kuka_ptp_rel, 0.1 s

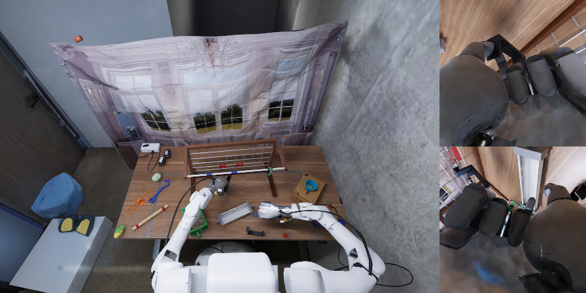R joints -55 -77 -21 -111 -77 42 -31, 382 -152 130, 40 24 -88, -19 -92 -34, 23, tips -48 -151 229, -47 -181 231, -17 -147 130, 6 -146 128, 25 -145 122. L joints 47 23 24 -108 64 -4 -39, 547 26 123, 10 -6 -99, 98 -17 11, 4, tips -71 158 214, -73 169 215, -37 148 124, -17 150 124, 3 154 118. Camera -89 39 1346, 63 2 -77, 0 -100 -3

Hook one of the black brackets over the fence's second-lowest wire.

R: PTP_REL {A1 0.10, A2 -0.41, A3 -0.29, A4 0.30, A5 -0.90, A6 1.24, A7 -1.03}
R: GRIP(25.6)
L: PTP_REL {A1 -0.13, A2 -0.92, A3 -0.16, A4 0.72, A5 -0.06, A6 1.07, A7 0.18}
L: GRIP(0.0)
